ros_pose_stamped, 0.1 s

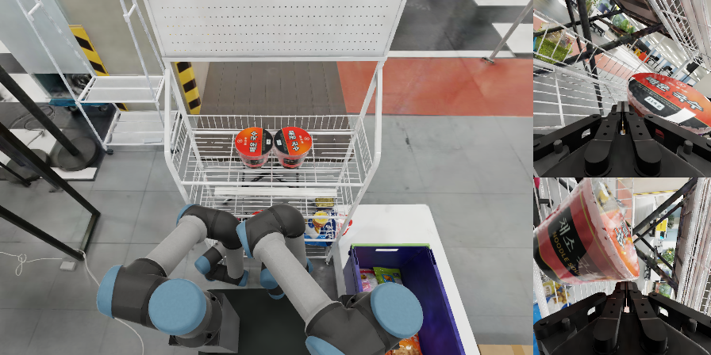R 440 23 537, 95 -7 -32, 32 1 95, 1. L 469 161 467, 75 -65 -15, -45 -66 61, 1. Camera -112 37 1817, 54 2 -84, 1 -100 -1
right_pose: {position: {x: 0.4401, y: 0.0227, z: 0.5368}, orientation: {x: 0.583, y: 0.564, z: 0.391, w: 0.435}}
right_gripper: {position: 0.0012}
left_pose: {position: {x: 0.4691, y: 0.1613, z: 0.4665}, orientation: {x: 0.759, y: -0.021, z: 0.504, w: 0.413}}
left_gripper: {position: 0.0013}

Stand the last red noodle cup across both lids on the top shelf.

right_pose: {position: {x: 0.4324, y: 0.0472, z: 0.5429}, orientation: {x: 0.581, y: 0.576, z: 0.384, w: 0.427}}
right_gripper: {position: 0.0000}
left_pose: {position: {x: 0.4494, y: 0.1800, z: 0.4645}, orientation: {x: 0.764, y: -0.007, z: 0.493, w: 0.416}}
left_gripper: {position: 0.0006}
